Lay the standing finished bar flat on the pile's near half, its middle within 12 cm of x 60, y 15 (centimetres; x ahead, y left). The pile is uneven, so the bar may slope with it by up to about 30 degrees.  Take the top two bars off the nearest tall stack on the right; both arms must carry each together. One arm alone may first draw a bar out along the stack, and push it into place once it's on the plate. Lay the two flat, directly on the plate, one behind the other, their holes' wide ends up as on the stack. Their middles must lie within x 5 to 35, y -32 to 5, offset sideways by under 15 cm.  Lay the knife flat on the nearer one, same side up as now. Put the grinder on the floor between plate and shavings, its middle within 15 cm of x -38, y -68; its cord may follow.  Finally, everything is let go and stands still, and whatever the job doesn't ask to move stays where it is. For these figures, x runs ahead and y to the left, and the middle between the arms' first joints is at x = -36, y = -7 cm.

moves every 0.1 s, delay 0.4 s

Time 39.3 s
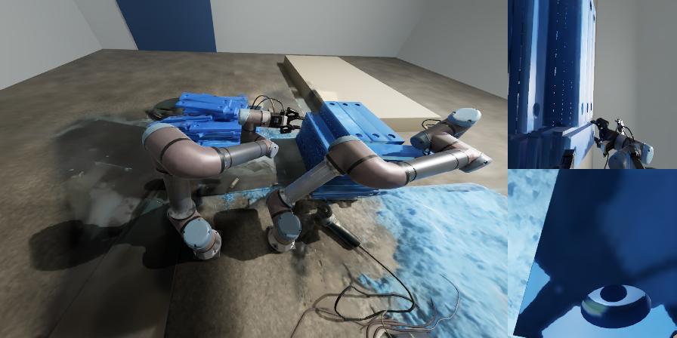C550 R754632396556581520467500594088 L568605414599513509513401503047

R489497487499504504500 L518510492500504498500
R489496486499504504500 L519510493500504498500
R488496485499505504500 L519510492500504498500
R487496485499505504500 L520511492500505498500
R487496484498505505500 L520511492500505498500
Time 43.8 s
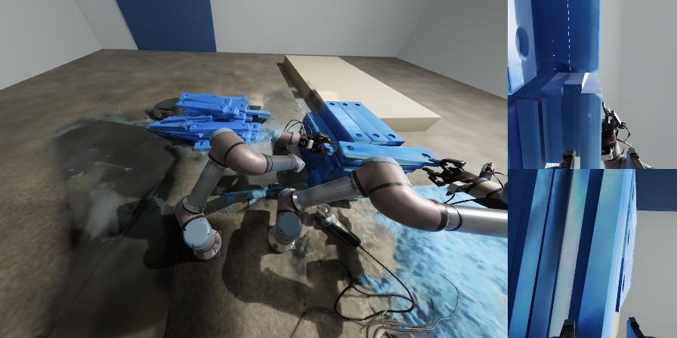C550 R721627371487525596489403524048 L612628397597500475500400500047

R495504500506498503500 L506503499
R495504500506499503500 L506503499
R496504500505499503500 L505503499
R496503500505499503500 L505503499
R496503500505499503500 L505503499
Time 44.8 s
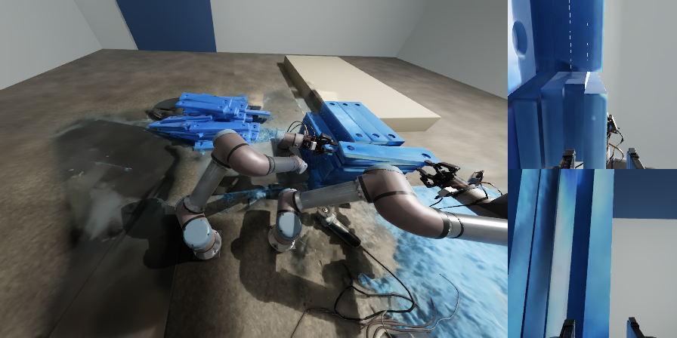C550 R717628371482509598496400508048 L616629396597500475500400500047

R497503500504499502500 L504502500
R497503499504499502500 L504503499
R497503499503499502500 L504503499
R497503499503499502500 L504503499
R497503500503499502500 L504502499
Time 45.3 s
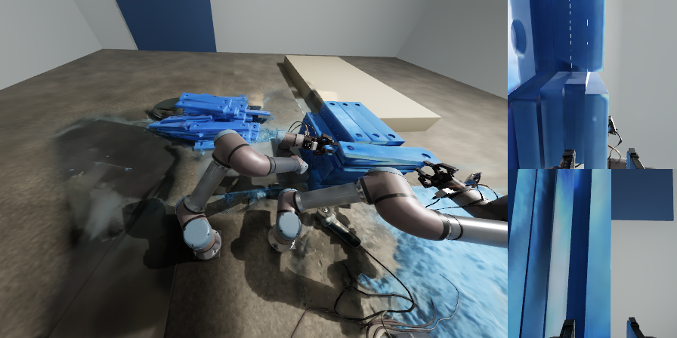C550 R716629371481505598498400504048 L617629396597500475500400500047

R498503500503499502500 L504502500
R499502500 L503501500
L502501500
hold
hold
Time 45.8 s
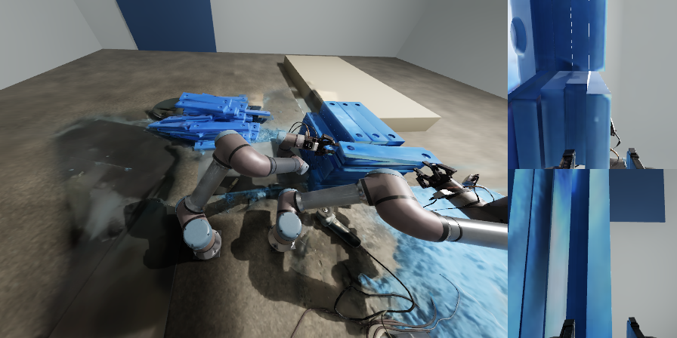C550 R715629371480501598500400501048 L618629395597500475500400500047

hold
hold
hold
hold
hold
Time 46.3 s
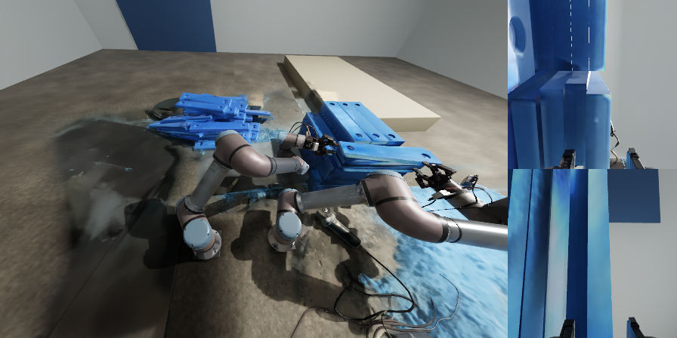C550 R714629371480500598500400500048 L618629395597500475500400500047

hold
R499500504 L505500498
R498500508 L509500495
R498499509 L510500495
R497498510 L512500494
R497497511 L512500493
R498498508 L510500495
R498498509 L510500494
R498498509 L510500494
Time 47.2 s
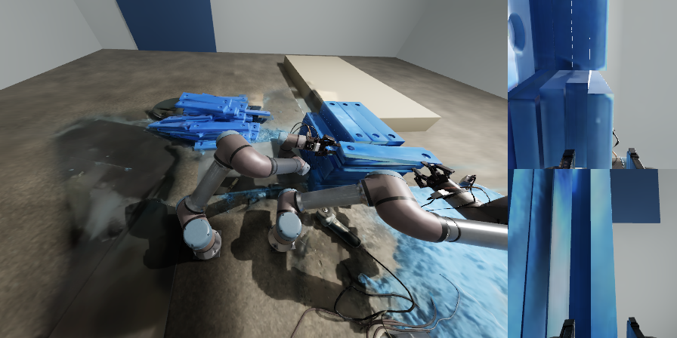C550 R714630372479500598501400500048 L620630394597500475500400500047

R497498509 L511500494
R498497509 L510500495
R498497508 L509500495
R498497507 L509499495
R498497507 L508499495
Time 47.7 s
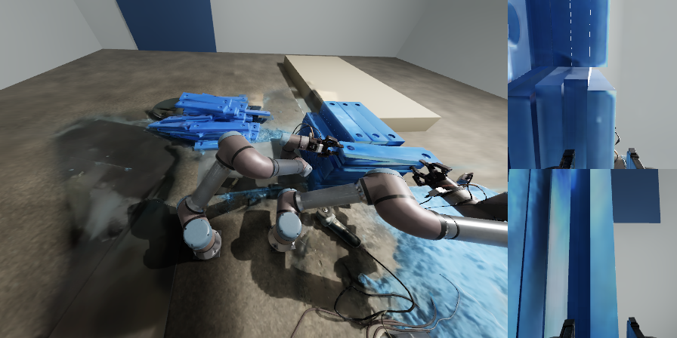C550 R714630375479500598501400500048 L623630393597500475500400500047

R498498506 L508499495
R498498506 L507500496
R498498505 L507500496
R498498505 L506500497
R498498505 L506500497
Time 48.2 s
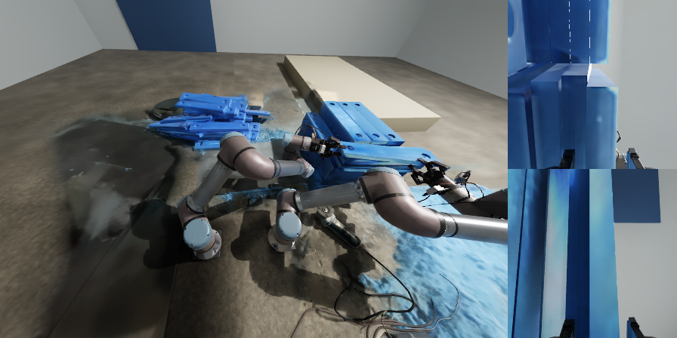C550 R713630377479500598501400500048 L626630391597500475500400500047

R498498504 L505500497
R499498504 L505500497
R499498503 L504500498
R499498502 L503500499
R499498501 L501500499
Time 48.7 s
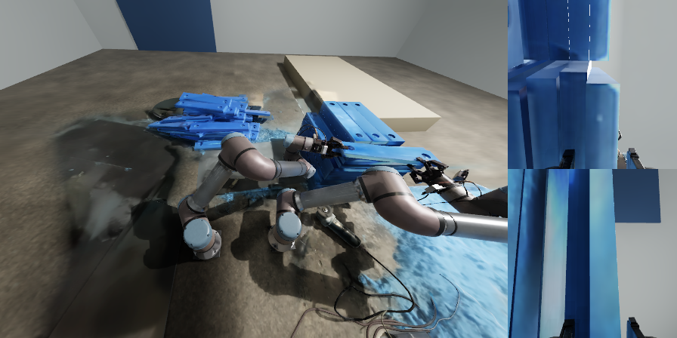C550 R713630379479500598501400500048 L628630390597500475500400500047

R499498501500500499460 L501500500500500500460
R499498501500500499460 L500500500500500500460
R499498500500500499460 L500500500500500500460
hold
R500499500500500500460 L500499500500500500460
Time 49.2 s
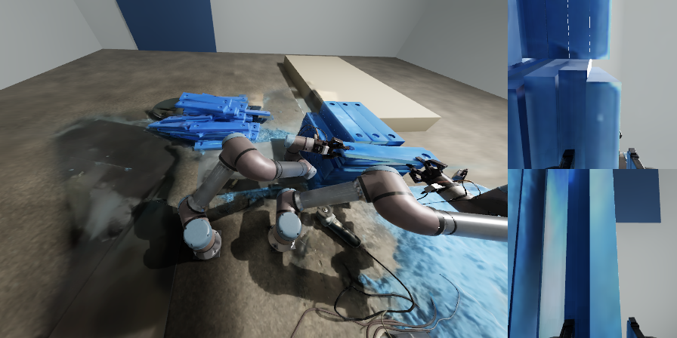C550 R713630380479500598501400500048 L629630390597500475500400500047

R500500500500500500474 L500499500500500500474
R500500500500500500474 L500499500500500500474
R500500500500500500474 L500499500500500500474
hold
hold
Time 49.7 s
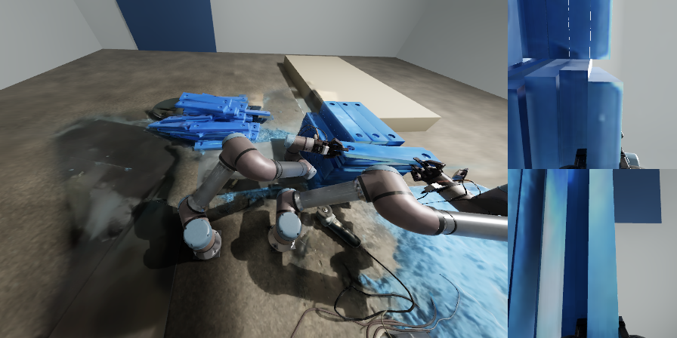C550 R713629380479500598500400500026 L629630390597500475500400500026

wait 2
R498496500498500501490 L497495500499500500490
R496492500497500501490 L495491500497500500490
R496492500497500501490 L495491500
R496493500 L496492500
R498496500 L497495500
R499498500 L498497500
L499498500
L499498500
L499498500
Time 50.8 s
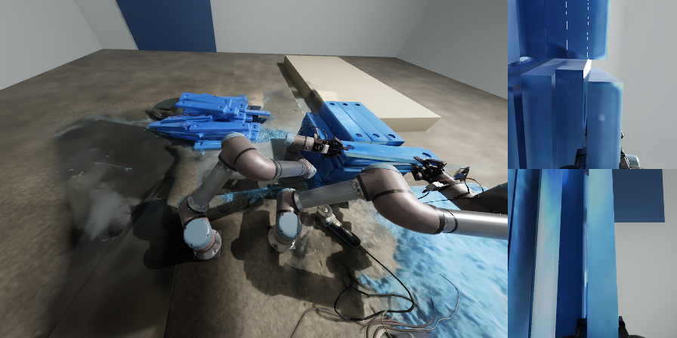C550 R712628380480502598500400502026 L628628390597500475501400503026

hold
hold
R495499500498500500490 L494497499499500500490
R489497501497499500490 L489496498498499500490
R485495501496499500490 L484494496496499500490
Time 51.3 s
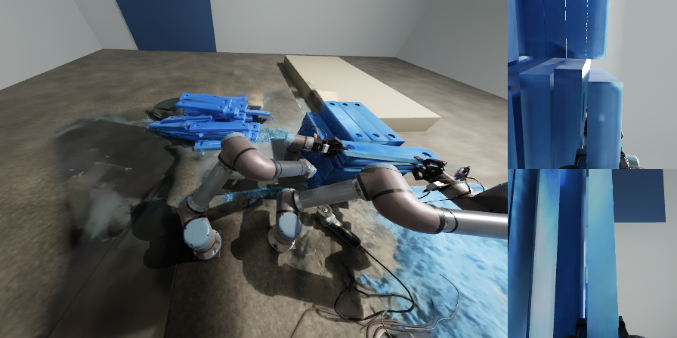C550 R712627380479502598501400502026 L628628390597500475501400503026

R481493501495498500490 L480493495495498500490
R480492501494498500490 L478492495494498500490
R482493501495498500490 L481493496495498500490
R482492501494499500490 L481492497495498501490
R482492502494499500490 L481491498494499501490
R481490502494499500490 L480490499494499501490
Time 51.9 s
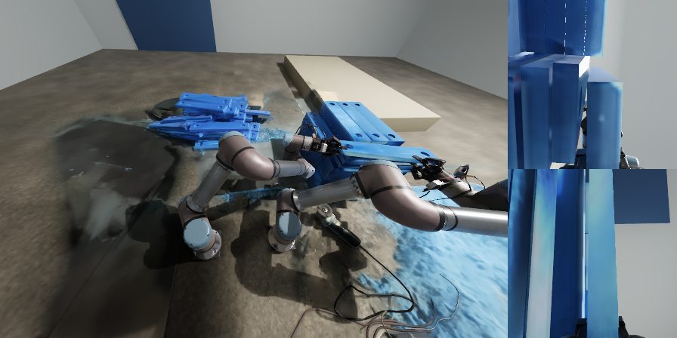C550 R708626380478506597501400506026 L624626389597499476501400507026

R484492502495499500490 L483491499495499500490
R483491502494499501490 L482491500494499500490
R483491502494500501490 L482491500494499500490
R481490502493500501490 L480491500493499500490
R484492502494500500490 L483492501494499501490
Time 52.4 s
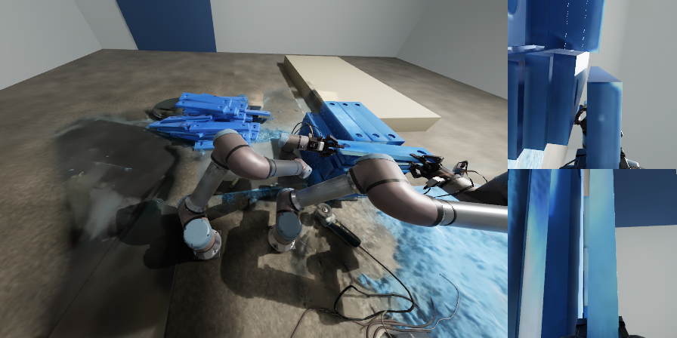C550 R702623380477512597501401512026 L618623388597499477501401512026

R483492502494500500490 L482492501494499501490
R482491503494500500490 L482492502494499501490
R481491503493500500490 L481492502493499501490
R480490503493500500490 L480491503493499501490
R483492502494500500490 L483493502494500501490
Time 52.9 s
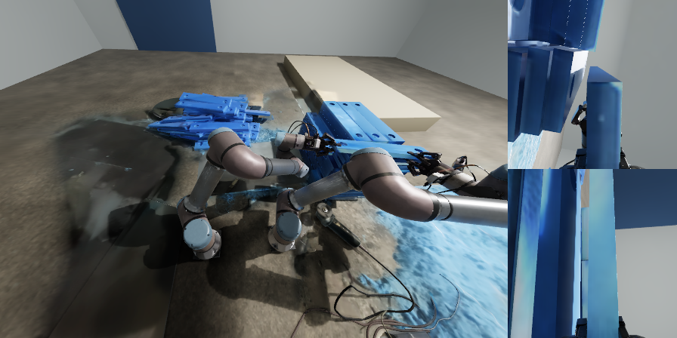C550 R697621381476518595502402519026 L613620388598497478502402519026

R483492503493500501490 L483493503493499501490
R483491504493500501490 L482492504493499501490
R481490505492500501490 L481492504492498501490
R484492504493500501490 L484493504493499501490
R483492505493500500490 L483493505493498501490
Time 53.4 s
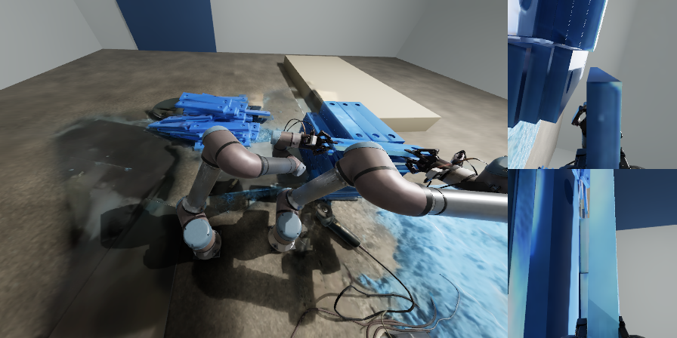C550 R691618382476524594502403525026 L607618389598497479502403525026

R483492505493500500490 L483493505492498501490
R482491506492500500490 L481492506492497501490
R481490506492500500490 L480492507491497502490
R480490507491500501490 L479491507491497502490
R482491506492500501490 L482493507492497502490
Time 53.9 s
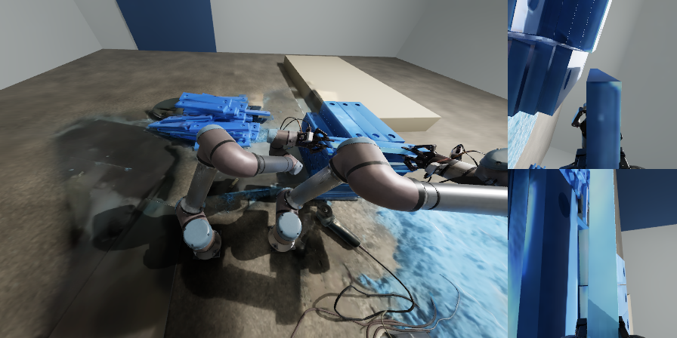C550 R686615383476531592503406533026 L602615390598496481503405533026

R482492506493500500490 L482493507493497502490
R482492507493500500490 L482494508493497502490
R481493507493500500490 L481494509493496503490
R480492508493500500490 L480494509493496503490
R480492508493500500490 L479494510493496503490
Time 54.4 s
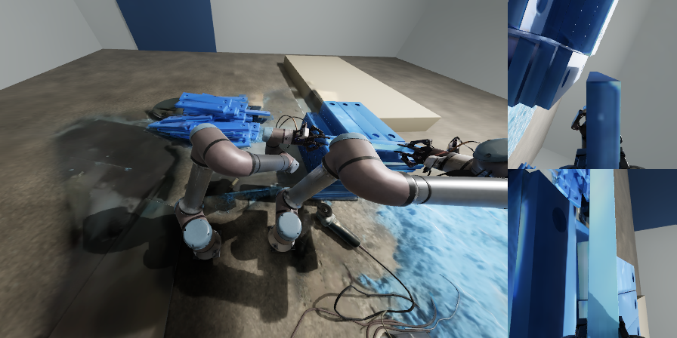C550 R680613385475539589504409541026 L596612391599496484503409541026

R479492509493500500490 L479494510493496503490
R479492509493500501490 L479494510492496503490
R484494507494500500490 L483496508494497502490
R484495507496500500490 L483497508495496502490
R483496507497500500490 L483498508496496502490
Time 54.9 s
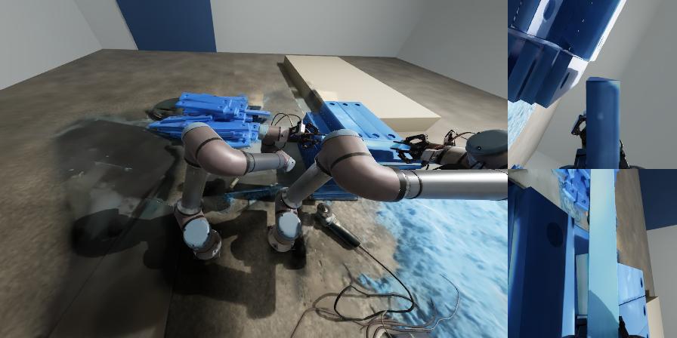C550 R674610387475545586504412548026 L590610394599498488504412547026

R481497508497500500490 L481498509497496503490
R480497509 L479498509497495503490
R479497509497500500490 L478499510497495503490
R478497510 L478499510497495503490
R478497510 L478499510497495503490
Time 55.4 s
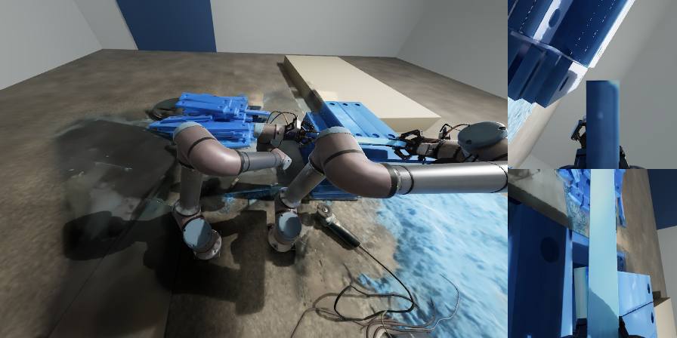C550 R668608389475550583504415552026 L584608396600500491504415552026

R482497508498500500490 L481499509498496503490
R482498509 L481499509498495504490
R482498509 L481500509499495504490
R481498510 L480500510499494504490
R480498511499500500490 L479500510499493504490
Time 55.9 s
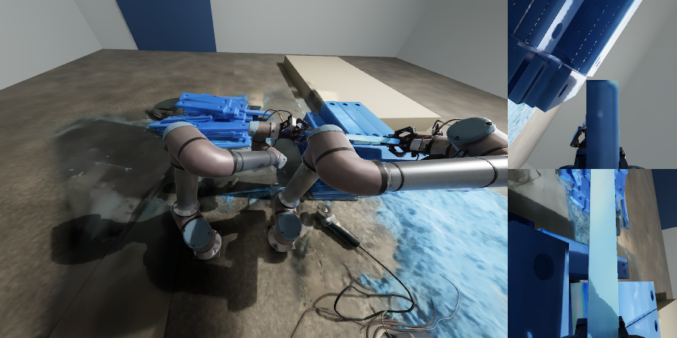C550 R662608392475552582504416554026 L578607399600502496504416555026

R480498512 L479500511499493505490
R479498512499499500490 L479500511499492505490
R479498513 L478501511499492505490
R484498510 L483501509499494504490
R484498510 L483501509499494504490
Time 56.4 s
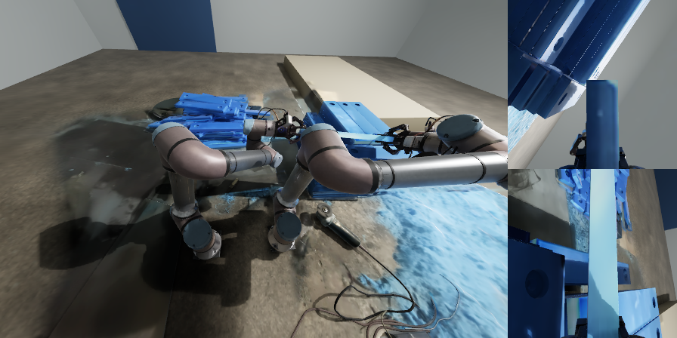C550 R656607394475553581504417556026 L572607401600506502504417556026

R484498511499499500490 L483501509499494504490
R482498512 L482501510499493505490
R481498513 L480501510500492505490
R480499513 L480501511500492505490
R480499514499499500490 L479502511500491505490
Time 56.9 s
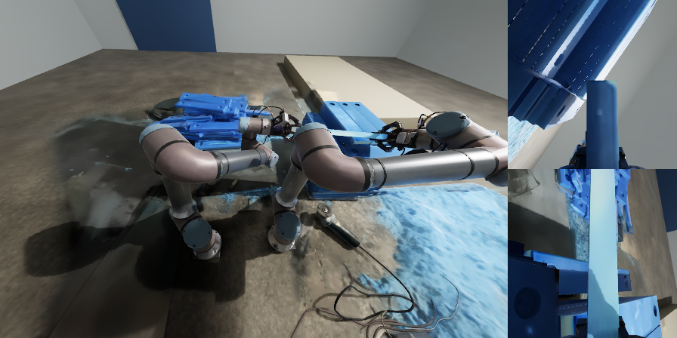C550 R650606398474554580504418557026 L565606404599511509504418557026

R483499512 L482502509500493504490
R483499512 L482502509499493505490
R483499512 L482502509499493505490
R482499513500499500490 L481501510499492505490
R481498514 L480501511499492505490
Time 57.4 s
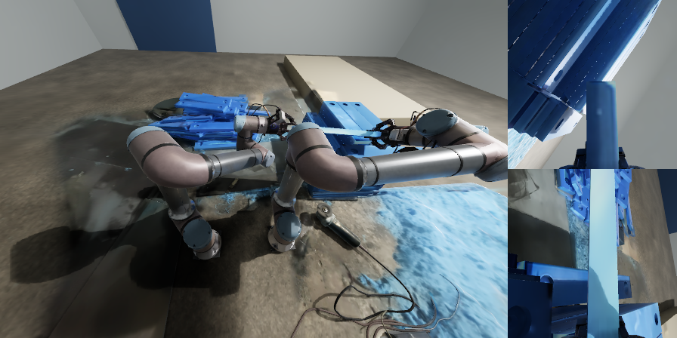C550 R644606401473555579503418558026 L560606407597515517503418557026

R480498514500498500490 L480501511499491505490
R480498515 L480501511500491505490
R483499513 L483502509500492505490
R483499513 L482502509500493505490
R483499513 L482502509500493505490
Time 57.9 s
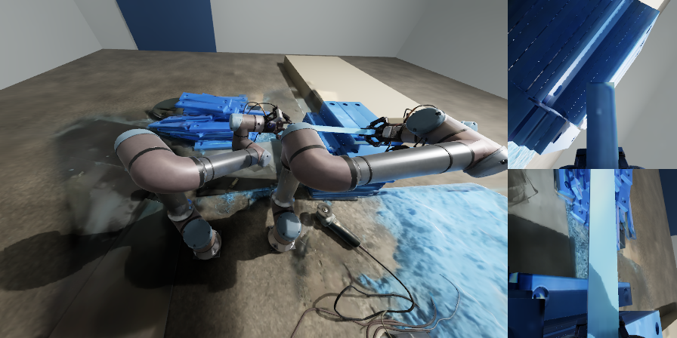C550 R639606405472555579503419558026 L554606410595520524502419558026

R481499513500499500490 L481502510499493504490
R481499514 L480502511499493504490
R480499514500498500490 L480502511499493504490
R480499514 L479502511499493505490
R479499515 L479502511500493505490
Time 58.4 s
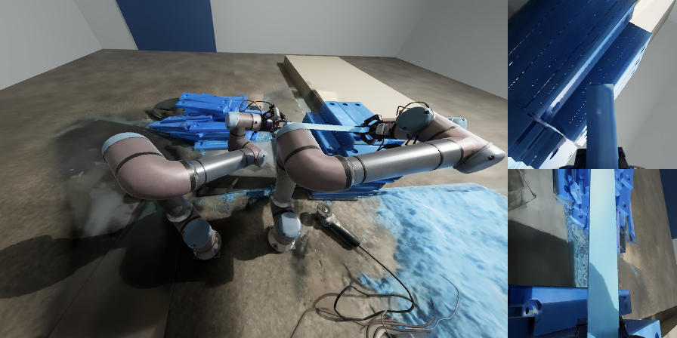C550 R633606408471555578502419558026 L549606412592524531502419558026

R483499512 L483502509500494504490
R483499512 L483502509500495503490
R483499512 L483502509500496503490
R482500512500499500490 L482503510500496503490
R480500513 L481503510500496503490
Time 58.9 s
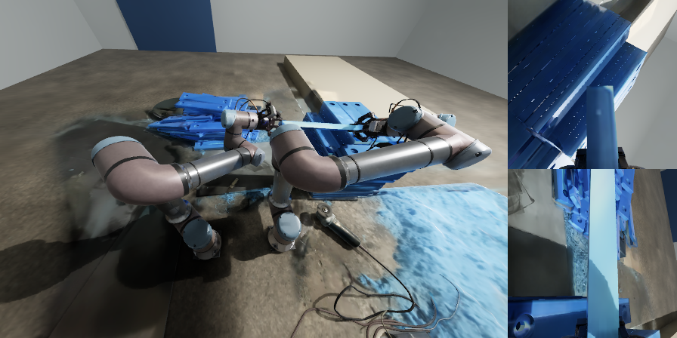C550 R627605412470556577501419559026 L542606415588528538501419559026

R480500513 L480503511500496503490
R479500514 L479503511500496503490
R479500514500499500490 L479503511500496502490
R482500512 L482503509500497502490
R482501512 L482504509500497502490
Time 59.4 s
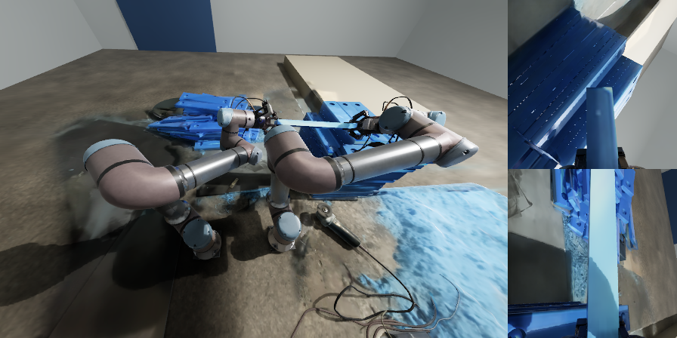C550 R621605416470556577501419559026 L536606418585531542500419559026

R482503511 L482505509499497502490
R481504512501499500490 L482506509499497502490
R480504512 L481507510499497502490
R480504513 L480508510500497502490
R479505513500498500490 L480508510500497502490
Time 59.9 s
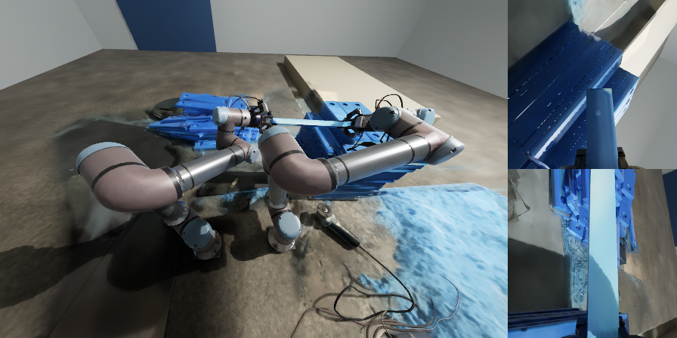C550 R615606419469556577500419559026 L530606421583532545500419559026

R479505513 L480508510500497502490
R482504511 L483507508500497502490
R483505511 L483508509500497502490
R483506511 L483509509500497502490
R482508512 L482510509500497502490
